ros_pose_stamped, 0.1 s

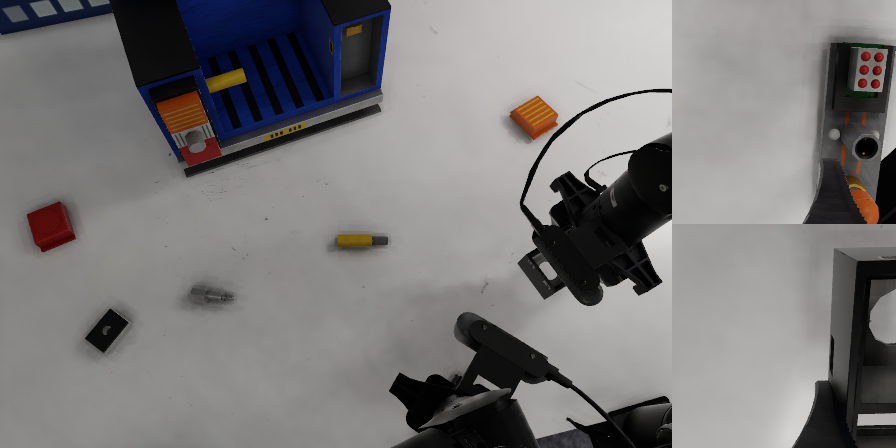R 217 -255 88, -1 -1 -100, 96 28 -1, 52. L 78 -58 98, 9 -13 -99, -73 -69 3, 40. Camera 91 66 683, 36 -9 -93, -24 -97 0
right_pose: {position: {x: 0.2169, y: -0.2551, z: 0.0883}, orientation: {x: 0.600, y: 0.800, z: -0.007, w: 0.001}}
right_gripper: {position: 0.0518}
left_pose: {position: {x: 0.0777, y: -0.0584, z: 0.0981}, orientation: {x: 0.916, y: -0.393, z: 0.065, w: 0.044}}
left_gripper: {position: 0.0398}

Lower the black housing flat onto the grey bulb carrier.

right_gripper: {position: 0.0398}
left_pose: {position: {x: 0.0676, y: -0.0557, z: 0.0893}, orientation: {x: 0.913, y: -0.403, z: 0.057, w: 0.027}}
left_gripper: {position: 0.0392}
